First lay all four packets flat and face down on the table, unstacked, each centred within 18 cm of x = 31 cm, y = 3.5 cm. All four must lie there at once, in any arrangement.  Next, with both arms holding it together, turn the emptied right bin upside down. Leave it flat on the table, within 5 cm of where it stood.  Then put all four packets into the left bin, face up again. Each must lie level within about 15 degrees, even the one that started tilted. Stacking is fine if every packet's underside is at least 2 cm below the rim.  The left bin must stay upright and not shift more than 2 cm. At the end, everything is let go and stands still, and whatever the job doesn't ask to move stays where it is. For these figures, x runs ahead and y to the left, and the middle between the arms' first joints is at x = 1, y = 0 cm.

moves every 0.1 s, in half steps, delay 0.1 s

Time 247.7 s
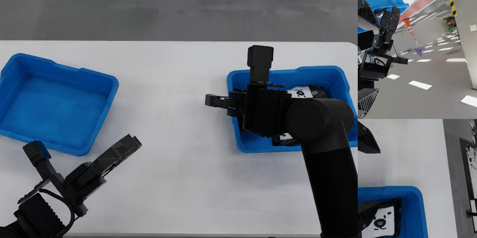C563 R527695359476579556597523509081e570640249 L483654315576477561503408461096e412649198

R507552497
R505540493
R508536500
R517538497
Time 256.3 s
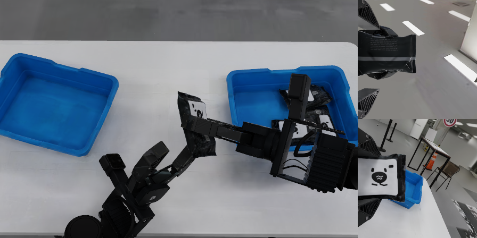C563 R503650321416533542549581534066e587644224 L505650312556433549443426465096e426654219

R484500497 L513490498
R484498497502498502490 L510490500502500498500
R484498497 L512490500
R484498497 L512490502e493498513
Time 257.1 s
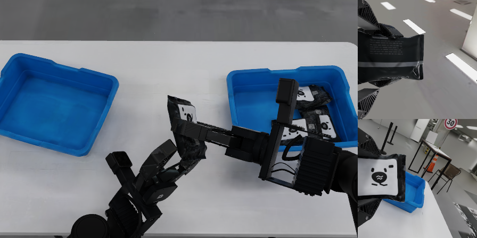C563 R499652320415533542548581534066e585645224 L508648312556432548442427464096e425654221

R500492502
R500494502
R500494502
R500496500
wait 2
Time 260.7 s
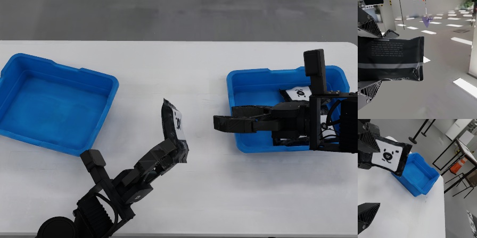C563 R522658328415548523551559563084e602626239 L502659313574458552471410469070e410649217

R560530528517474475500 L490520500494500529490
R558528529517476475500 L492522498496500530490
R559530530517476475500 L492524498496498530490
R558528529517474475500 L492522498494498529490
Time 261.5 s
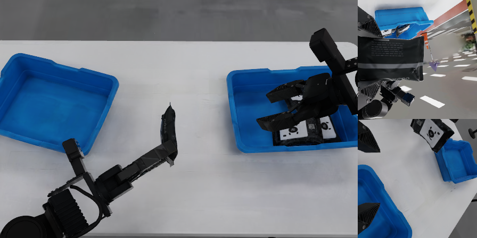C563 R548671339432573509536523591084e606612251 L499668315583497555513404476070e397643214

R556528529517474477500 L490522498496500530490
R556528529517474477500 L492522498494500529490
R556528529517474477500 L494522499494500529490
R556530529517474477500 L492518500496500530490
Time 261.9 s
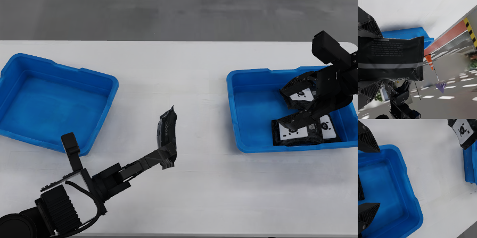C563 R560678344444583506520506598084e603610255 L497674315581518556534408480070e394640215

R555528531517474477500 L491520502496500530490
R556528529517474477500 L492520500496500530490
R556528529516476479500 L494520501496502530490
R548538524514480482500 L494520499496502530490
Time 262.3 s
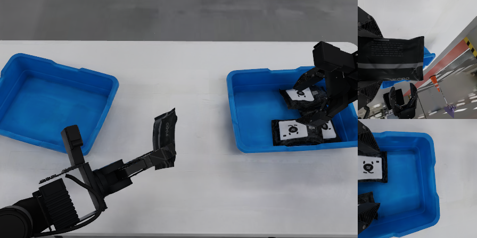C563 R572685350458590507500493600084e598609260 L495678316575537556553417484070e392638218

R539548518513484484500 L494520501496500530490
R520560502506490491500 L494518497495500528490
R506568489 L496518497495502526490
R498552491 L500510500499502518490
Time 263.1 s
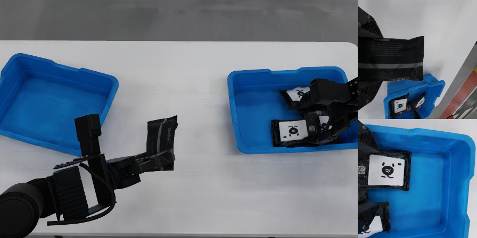C563 R579700343464593509492488599084e600613256 L491685317557563553578439488070e394639226

R502502437 L494518499495500524490
R507502442 L500512500497500518490
R503502442 L498516500497500518490
R500496435 L494522499495500526490
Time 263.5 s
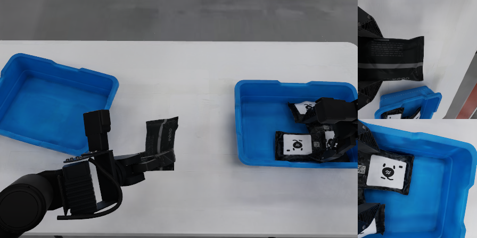C563 R579700333464593509492487599084e609612246 L490688318546572552587451491070e396639230

R504500448 L498514500497502518490
R497478481496500499500 L500512502499502518490
R489452506496502499500 L490522500495500528490e532512522
R491456515 L500512498497500516490e526512515
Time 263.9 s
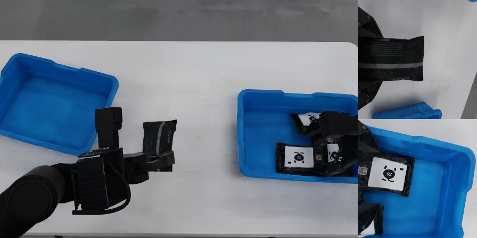C563 R580697326465593506493491599084e613610241 L488692318533580550594466492070e400641235

R481474513488508498500 L500512502497500516490
R469484510474516497500 L489522502495500528490
R454482518474514497500 L496520501495500528490
R464486516478512496500 L496516501498500522490
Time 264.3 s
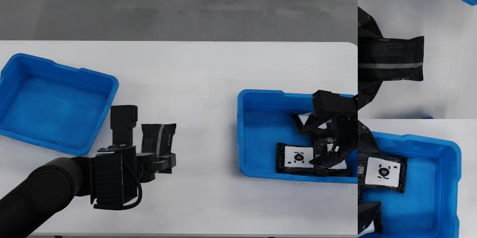C563 R576693327467594495502506600084e610610246 L486695319520586548598480494070e406642239

R473490515482512497500 L498516500497502518490
R484494509490506498500 L498510500498502512490
R486496508492504498500 L498508500498500510490
R487496506488506498500 L494510497498500512490
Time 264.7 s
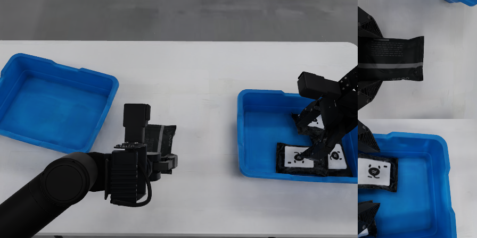C563 R572692328469594487509516598084e604611253 L486697319512588546599490494070e410643243

R480494508488506498500 L498510498498500512490
R480494508488508498500 L498510500498500512490
R482494509488508498500 L498512500498500512490
R486496508494504499500 L498508498498502508490
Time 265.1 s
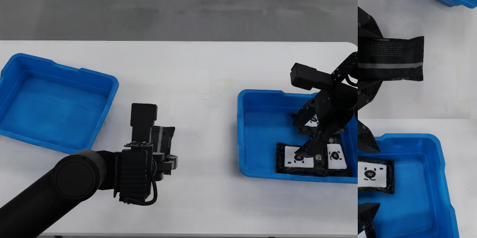C563 R569692329469593480515526595084e600611258 L485698319505589545600497495070e413643245

R493496505 L498504498
L496502497
L496504497
L496504497
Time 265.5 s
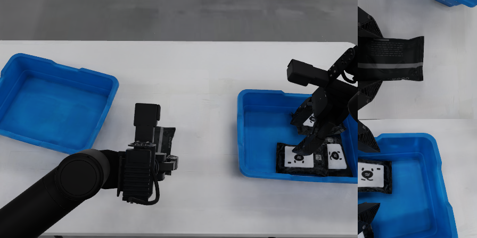C563 R568691329469593479515526595084e598611259 L485699319504589545600498494070e414643245

L496504497
L496504499
L496502499
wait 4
R527512495500496500500 L500506500500498500490
R553524488498492498500 L500510500
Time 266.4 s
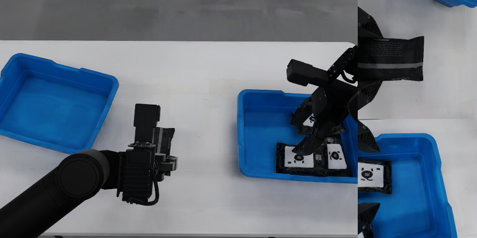C563 R569692329469593479513525596084e599611259 L485699319504589545600499494070e414643245

R547522487 L502510498
R515536485 L504508499502498500490
R495554485 L504510499
R486564479 L507514495
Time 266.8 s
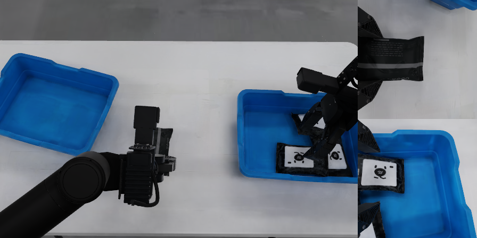C563 R575699327471593479512526596084e598612258 L484701319502589546600500495070e414643245

R481560480 L506512499
R489540486 L506508499
R492532488502500500500 L504508499500498498490
R491532494506500499500 L504510499
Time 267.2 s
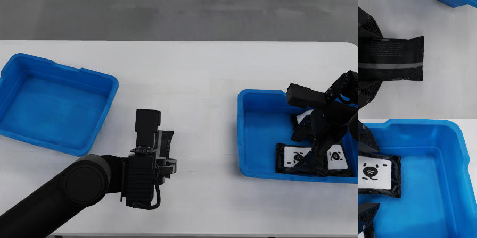C563 R573707325471594480512525596084e597616257 L484703319502589546600500496070e414644244

R494526491 L504508499e497496504
R498516498511500498500 L504512499500498500490
R501512506523500496500 L502516502
R504510503519500497500 L502520500
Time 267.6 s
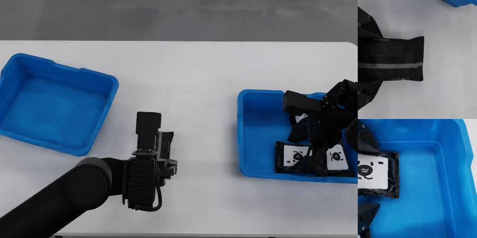C563 R572710326472596489512515598085e599617254 L484706319501589546600501497070e414644244

R505506497511500498500 L504518499
R502502502508500500500 L504516499
R502502500508500500500 L504514499
R502504500508500500500 L506514499
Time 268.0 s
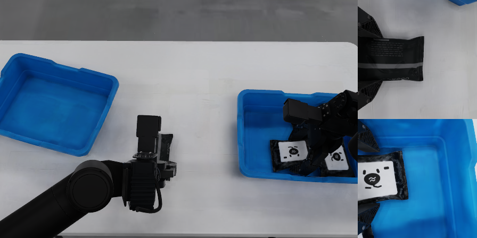C563 R572711327473596497512507599085e603617249 L484709319501589546600501497070e414644244

R500504500508500500500 L504514499
L504508499
R501502496 L504504501
L504500501
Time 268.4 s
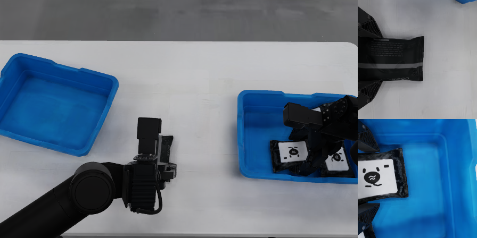C563 R572711327474596500512503599085e604617248 L484711319501589546600501497070e415644243

L504500501
L504500501
L504500501
L504500501
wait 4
R500500500500500500460 L500500500500498500528
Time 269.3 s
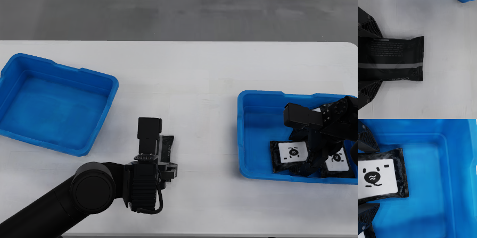C563 R573711327474596500512503599085e604617247 L485711319501589546600500497070e415645243

R500500500500500500460 L500500500500498500528
R500500502500500500460 L500500498500500500524
R498502500500500500460 L498500500500500500510
R498502500500500500460
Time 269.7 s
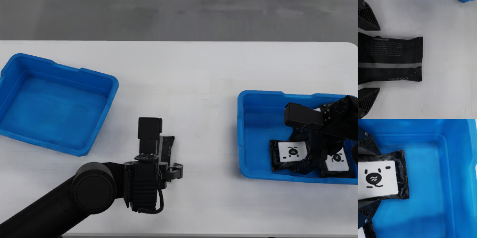C563 R573711327473596500512504599071e605617247 L485711319501589546600500497096e415645243

R498502500500500500460
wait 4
R500470500495504507490 L502470492506500489500
R502436498489510516490 L505440487512502480500
R499420506490512522490 L509438485513502472500
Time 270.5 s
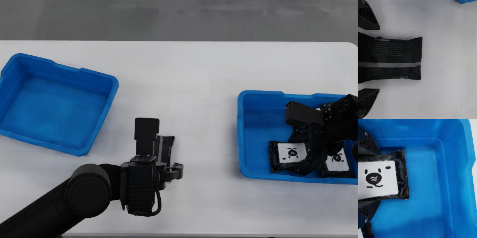C563 R572707325468595495515510598071e605616248 L485705317508586550600493496096e411644240

R490424508492512523490 L515448487514502470500
R473438501487514526490 L514460489514500470500
R462444499487516528490 L518466489515500466500
R453452499487516528490 L518468489515502466500
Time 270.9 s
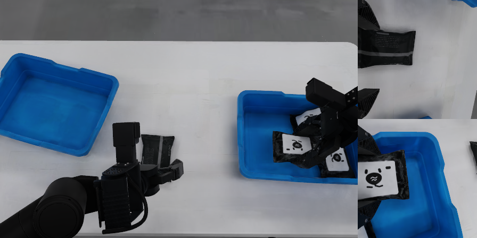C563 R567694325451586491522523595071e606614248 L490695316528576559595470493096e402643231

R448454494486514530490 L517470487514502468500
R446456494486514532490 L518468489516500468500
R450456495484514530490 L519470487514500468500
R449456492484514530490 L519470487514502468500
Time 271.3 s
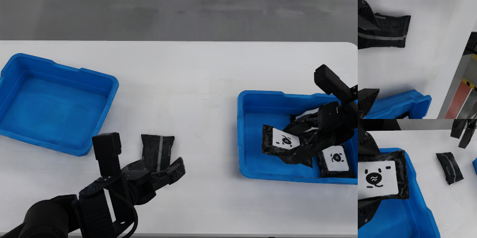C563 R556686322432573488526539588071e606615248 L494687314546559566585449487096e396641222

R446454494484514530490 L516468489514502468500
R449456492484514530490 L516470489514500468500
R446454494484514530490 L516470489514500468500e507506454
R446454494484514530490 L516474489514500470500
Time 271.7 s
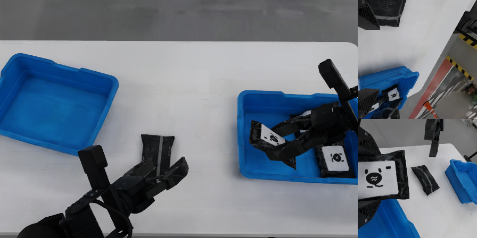C563 R546678320418555488525556579071e604618247 L499679312559538571570432478096e395641214

R446454494484514530490 L516472491514500468500
R447454492484514530490 L518472491514500468500
R449454492484514530490 L518474491514500468500
R449454492484514530490 L520472490516500468500
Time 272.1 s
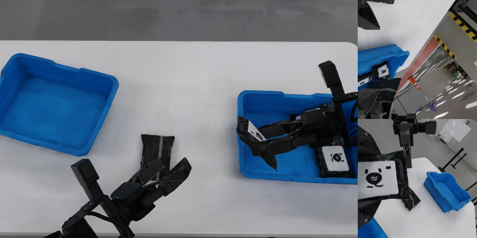C563 R534670318407535491520570568071e603622245 L502671311566514574552421468096e399644207

R448456494483514527490e483534481 L520474490514500468500
R447454492482514529490e479538480 L522474490514500468500
R446450494484516532490 L520474490514500468500
R451454493482514529490 L522474490514500468500
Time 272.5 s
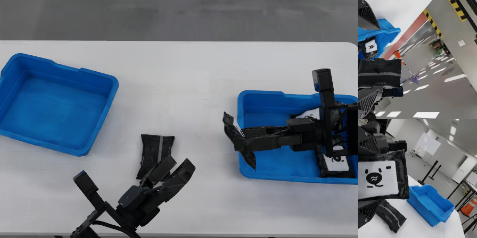C563 R523662317401516499512582556071e599628241 L506664309567488574532415457096e407647204

R451454493482514529490 L522472492516500468500
R452460493485512526490 L522476494513500472500
R463468493488510518490 L521482498510500480500
R470472496493508515490 L518484499507500485500
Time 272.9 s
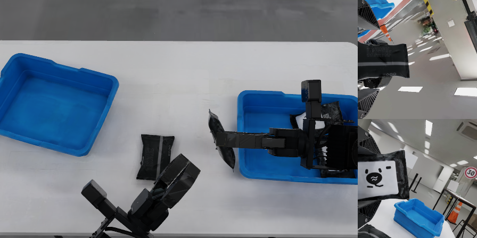C563 R513656315400500506503590544071e595634237 L510658307563468571515416449096e415651203

R486478499498504510490 L512492500504500491500
R486488497499502506490 L514496503
R486488499 L515496505501500496500
R484488497 L517494505
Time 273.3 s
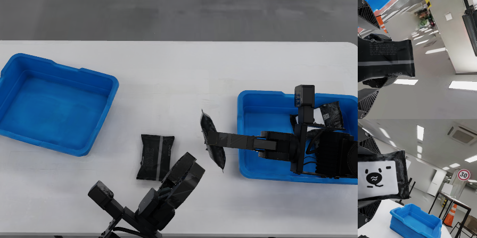C563 R510654314400496508500591542071e593637234 L513657308561464570511416447096e419652203

R488488500501500504490 L515496505
R488490500 L516496503
R486490497499502504490 L516498503502500498500
R486490497 L515498505
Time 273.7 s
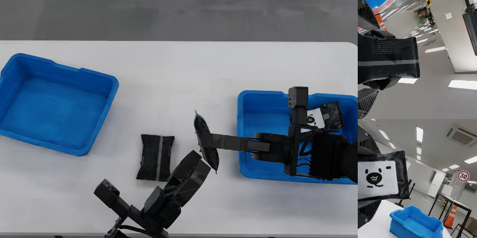C563 R507654313401495509499591541071e592638234 L515656308561463570511416446096e422653204

R492490498 L511498504
R499490504 L506496501
R503490505
R503490505
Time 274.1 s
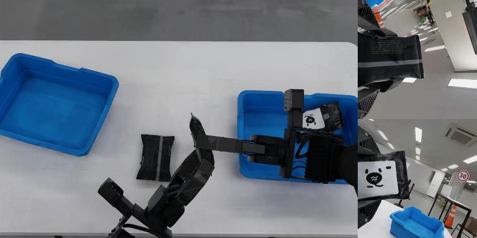C563 R506654312401494509498591541071e591639233 L517656309561462570510416446096e423653205

R503490505
R503490505
R501492504
R502494502
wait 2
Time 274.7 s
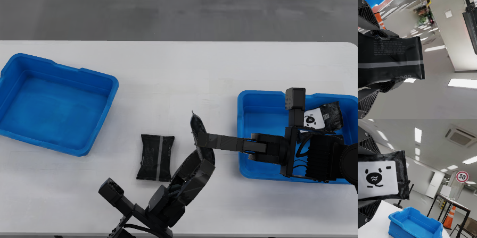C563 R506653313401494509498591541071e591639233 L517656309561462570510416446096e423653205

hold
hold
L500500500500500498460
L500500500500500498460
L500502500500500500460
